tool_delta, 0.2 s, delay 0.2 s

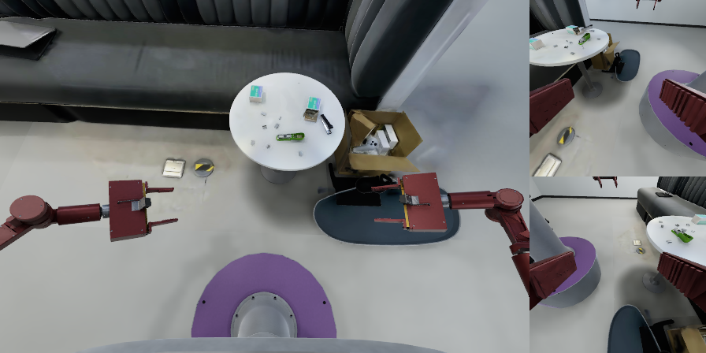R 353 697 179, -88 47 7, 8 -1 100, 92. L -289 694 176, 84 49 23, 26 1 -97, 92. Base. Head 0 69. Camera 824, 0 93 36, 100 0 0

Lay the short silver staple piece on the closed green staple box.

R500500500 L500500500 B520500496
